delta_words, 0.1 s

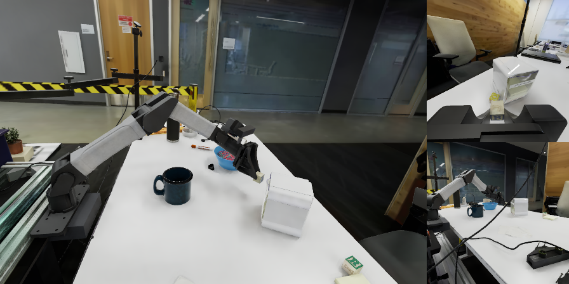R 195 402 655, 75 23 -62, -63 -5 -77, 26. Camera 484, 3 40 92, 100 -9 0

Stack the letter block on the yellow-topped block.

R right 14 down 3 near 4 tipaway 1 tipright 2 close 26
